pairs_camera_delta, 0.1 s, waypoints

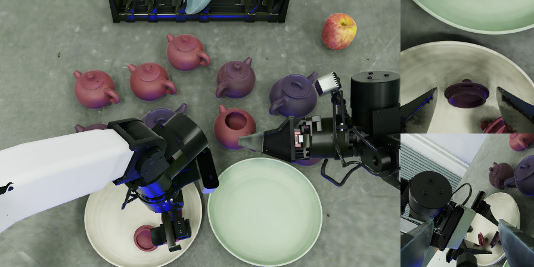R 72 12 641, -98 4 20, 20 1 98, 67. L -49 136 733, 13 50 86, 22 83 -51, 61. Camera 724, 1 -52 -85

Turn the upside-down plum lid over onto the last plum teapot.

R: position x=+1 y=+1 z=+0 rotation rx=-0.1 ry=+0.1 rz=-0.2 grip=-40 | L: position x=+0 y=+0 z=+1 rotation rx=+0.2 ry=-0.1 rz=-0.2 grip=-42
